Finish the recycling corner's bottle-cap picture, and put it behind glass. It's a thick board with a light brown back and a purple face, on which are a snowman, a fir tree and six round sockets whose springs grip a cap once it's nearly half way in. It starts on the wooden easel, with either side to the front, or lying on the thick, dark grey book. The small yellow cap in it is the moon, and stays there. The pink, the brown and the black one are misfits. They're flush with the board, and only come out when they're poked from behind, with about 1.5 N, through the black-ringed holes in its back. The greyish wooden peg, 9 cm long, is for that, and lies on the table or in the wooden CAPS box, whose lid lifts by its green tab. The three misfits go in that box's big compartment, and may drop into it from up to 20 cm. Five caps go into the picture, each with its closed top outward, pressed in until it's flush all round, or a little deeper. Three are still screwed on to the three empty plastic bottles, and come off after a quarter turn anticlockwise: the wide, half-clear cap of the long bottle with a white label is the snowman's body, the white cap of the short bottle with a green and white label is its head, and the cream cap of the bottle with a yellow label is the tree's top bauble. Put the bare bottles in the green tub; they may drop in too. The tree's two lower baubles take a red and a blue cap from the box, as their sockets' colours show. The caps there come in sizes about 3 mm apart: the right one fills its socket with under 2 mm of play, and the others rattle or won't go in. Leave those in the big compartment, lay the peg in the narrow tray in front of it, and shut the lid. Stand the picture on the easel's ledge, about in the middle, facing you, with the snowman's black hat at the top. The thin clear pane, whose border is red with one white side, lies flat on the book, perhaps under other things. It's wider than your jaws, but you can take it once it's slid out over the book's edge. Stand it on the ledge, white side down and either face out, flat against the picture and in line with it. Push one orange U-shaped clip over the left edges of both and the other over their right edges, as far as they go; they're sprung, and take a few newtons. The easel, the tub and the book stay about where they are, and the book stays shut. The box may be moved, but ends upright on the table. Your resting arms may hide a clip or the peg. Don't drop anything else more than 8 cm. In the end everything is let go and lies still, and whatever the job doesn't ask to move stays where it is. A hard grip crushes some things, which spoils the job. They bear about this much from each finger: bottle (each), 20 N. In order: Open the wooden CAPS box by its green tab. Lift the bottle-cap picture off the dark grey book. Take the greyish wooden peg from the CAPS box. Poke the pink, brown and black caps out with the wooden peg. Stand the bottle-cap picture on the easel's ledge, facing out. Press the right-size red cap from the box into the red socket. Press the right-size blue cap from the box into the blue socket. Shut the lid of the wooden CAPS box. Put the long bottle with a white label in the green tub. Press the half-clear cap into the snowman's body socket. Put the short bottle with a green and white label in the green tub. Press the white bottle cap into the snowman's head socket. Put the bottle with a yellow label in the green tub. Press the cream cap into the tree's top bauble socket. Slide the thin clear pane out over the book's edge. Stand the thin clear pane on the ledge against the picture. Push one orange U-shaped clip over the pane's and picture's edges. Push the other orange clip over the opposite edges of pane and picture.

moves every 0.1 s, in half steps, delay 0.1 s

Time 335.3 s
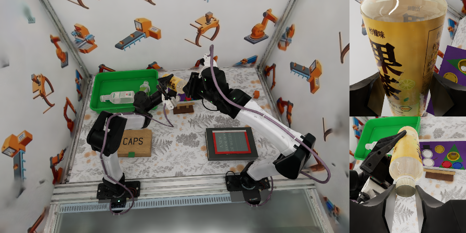C559 R513657384453541578588532535029 L501674408582474550544585472062

R482502501554448422500 L496506506
R482506499549450426500 L500506502
R480506499547452430500 L506504496
R480506501541458442500 L508504494
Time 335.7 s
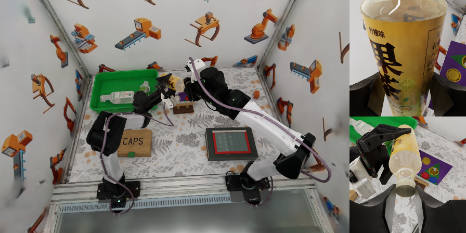C559 R513656383449540577580489559029 L499675409580474554545585473062

R480506501534464452500 L510504494
R482508501522476467500 L508504494
R482508501513486481500 L508502494
R486506493506492490500 L508502494
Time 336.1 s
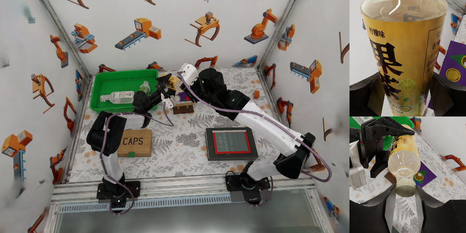C559 R512656382447540575565463566029 L499675409580474554545585472062

R490504490502494494500 L508502494
R497498482 L506500494
R503490476 L504500496
R505478470
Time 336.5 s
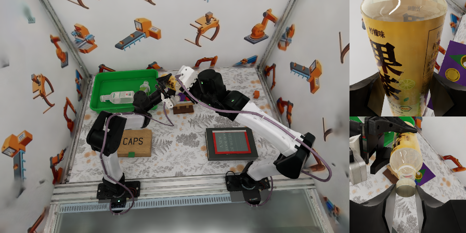C559 R513658381447542574562459567029 L499675409581475553545585472062

R507468470504498504500
R503472478504500506500
R499480488504500506500
R494490496
